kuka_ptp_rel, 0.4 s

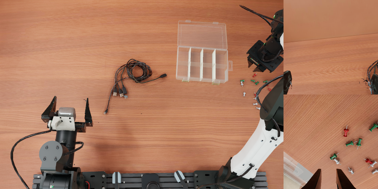R joints -19 124 104 -72 -1 27, 390 -380 81, -3 3 -100, -72 -69 0, 18. L joints -3 0 0 -5 0 7, 244 240 174, 100 -3 -9, -4 -99 -13, 93. Camera 43 19 881, 30 1 -96, -1 -100 -1

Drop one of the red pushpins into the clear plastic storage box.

R: PTP_REL {A1 -1.01, A2 0.07, A3 -2.03, A4 2.05, A5 0.31, A6 -1.12}
R: GRIP(17.4)
